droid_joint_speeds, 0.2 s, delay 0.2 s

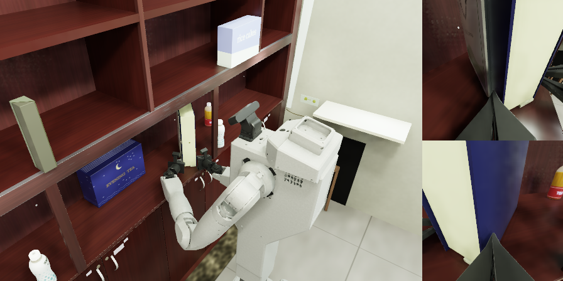R joints 9 -9 9 109 -9 -14 -29, 596 -249 56, 95 -29 -10, -28 -96 2, 0. L joints 27 11 -39 -76 19 8 36, 659 -164 56, 36 -92 -14, -93 -36 -1, 0. Torso joints -205. Base. Camera -432 999 1292, 49 -67 -56, -81 -59 0

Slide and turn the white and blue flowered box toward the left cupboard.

[0.09, -0.03, -0.03, 0.11, -0.09, 0.01, 0.18, 1.00, 0.09, -0.03, 0.01, 0.16, 0.03, -0.09, 0.18, 1.00, 0.000, 0.000, 0.000, 0.00]
